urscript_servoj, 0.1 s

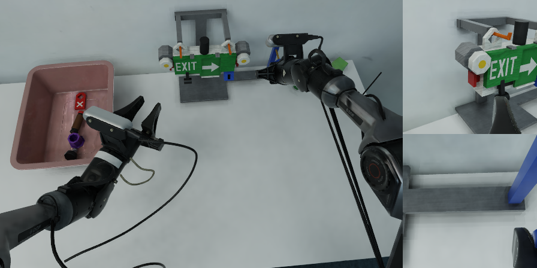R joints 7 125 -93 -12 24 17, 563 -260 89, 63 -2 -77, -3 -100 0, 18. L joints -23 109 -43 9 -61 -5, 433 74 188, 85 -53 -3, -53 -85 -1, 36. Camera 95 1 703, 45 -5 -89, -12 -99 0
servoj([0.1192, 2.1868, -1.6298, -0.2031, 0.4108, 0.3053]) # right
rq_move(210) # right
servoj([-0.4029, 1.8963, -0.7507, 0.1532, -1.0617, -0.0931]) # left
rq_move(163) # left

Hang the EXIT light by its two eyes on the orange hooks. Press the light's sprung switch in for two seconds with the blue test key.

servoj([0.1140, 2.2134, -1.6790, -0.1946, 0.4327, 0.2976]) # right
rq_move(249) # right
rq_move(162) # left
